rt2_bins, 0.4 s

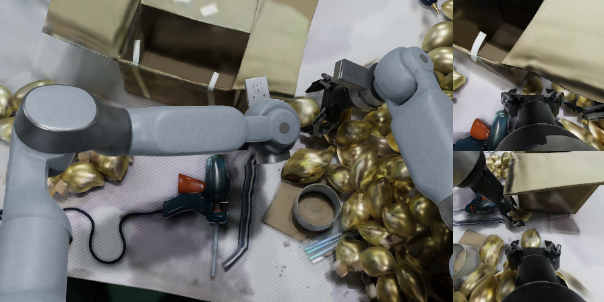R 579 -66 14, 1 50 -87, 100 -2 0, 88. L 536 41 13, 35 13 -93, 36 -93 0, 102. Camera 97 11 1270, 28 5 -96, 18 -98 0

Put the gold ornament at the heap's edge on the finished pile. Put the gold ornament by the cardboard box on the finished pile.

0 128 128 127 128 128 128 37 128 128 128 128 128 128 0
